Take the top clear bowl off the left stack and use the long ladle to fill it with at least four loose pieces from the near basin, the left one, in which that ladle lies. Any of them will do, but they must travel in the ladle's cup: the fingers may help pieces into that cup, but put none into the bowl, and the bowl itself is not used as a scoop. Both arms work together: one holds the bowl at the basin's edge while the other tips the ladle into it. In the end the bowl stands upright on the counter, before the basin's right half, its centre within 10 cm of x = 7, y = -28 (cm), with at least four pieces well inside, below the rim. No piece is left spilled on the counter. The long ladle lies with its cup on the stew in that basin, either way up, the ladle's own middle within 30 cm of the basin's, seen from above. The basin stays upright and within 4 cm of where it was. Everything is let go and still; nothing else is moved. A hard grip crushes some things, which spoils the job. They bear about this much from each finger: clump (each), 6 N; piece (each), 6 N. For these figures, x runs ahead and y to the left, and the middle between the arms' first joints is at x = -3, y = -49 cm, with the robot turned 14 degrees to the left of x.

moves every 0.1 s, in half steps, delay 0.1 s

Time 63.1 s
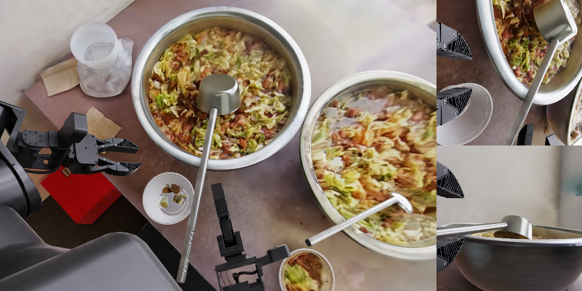C574 R499690278477503597506600498054e554639161 L447696297574567509527483405039e380578308

R512450492 L454462527
R506474495 L476482512
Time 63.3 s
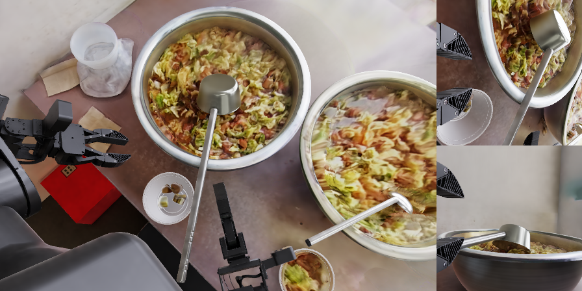C574 R500682277477503597506600499054e556636156 L441689301574567508527483405039e384571311

R504492499 L490494504
R503500500
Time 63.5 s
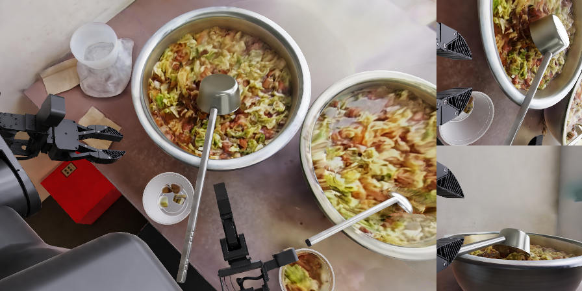C574 R501680277476502597506600499054e557635155 L439688302573568508527483405039e386569312

hold
hold
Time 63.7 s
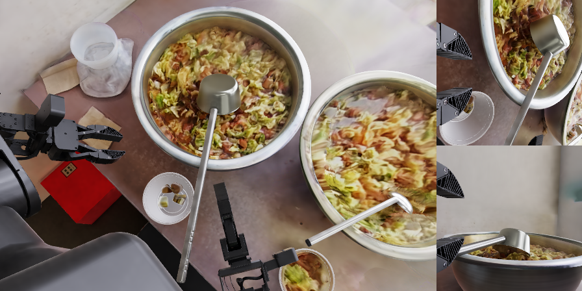C574 R501680277476502597506600499054e557635155 L439687302573568508527483405039e386569312

hold
hold
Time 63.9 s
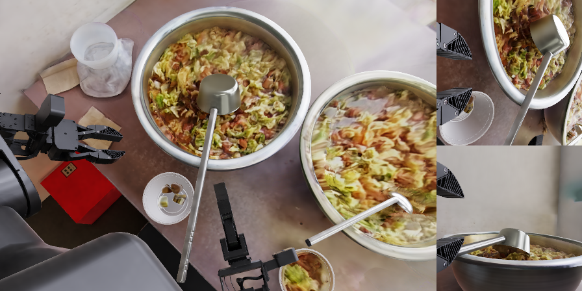C574 R501680277477502597506600499054e557635155 L439687302573568508527483405039e386569312

hold
hold
